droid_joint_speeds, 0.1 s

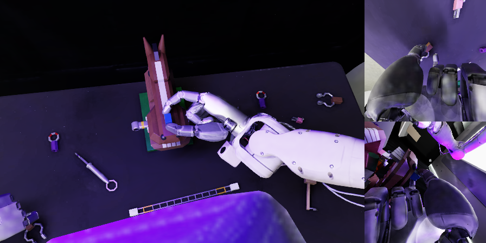R joints 84 -46 -22 96 -33 -29 31, 445 5 231, -6 99 -15, -100 -6 3, 20, tips -46 -78 193, -45 -110 198, -27 -77 97, -7 -80 92, 12 -87 82. L joints 128 -42 -109 100 -142 -51 -24, 312 388 42, 21 16 -96, 60 -80 0, 29, tips -47 73 189, -45 115 195, -27 81 96, -7 82 90, 12 88 79. Camera 173 13 798, 42 -6 -91, -13 -99 0

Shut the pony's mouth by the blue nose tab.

[-0.10, 0.02, 0.04, -0.07, -0.11, -0.04, 0.09, 0.80, 0.000, 0.000, 0.000, 0.000, 0.000, 0.000, 0.000, 0.000, 0.000, 0.000, 0.000, 0.000, 0.000, 0.000, 0.000, 0.00, 0.00, 0.00, 0.00, 0.00, 0.00, 0.00, 0.66, 0.000, 0.000, 0.000, 0.000, 0.000, 0.000, 0.000, 0.000, 0.000, 0.000, 0.000, 0.000, 0.000, 0.000, 0.000]
